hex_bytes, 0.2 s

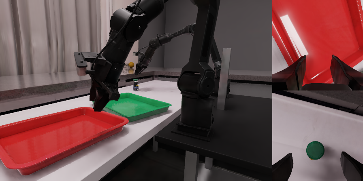R 14 99 1138, -48 86 18, 31 -3 95, 72. L -108 119 438, -42 89 19, -41 -37 84, 40. Camera 224, 0 19 98, 100 -1 0

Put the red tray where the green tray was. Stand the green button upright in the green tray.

8047FF8027FF7F57FB46887470380A85F87A6A2971
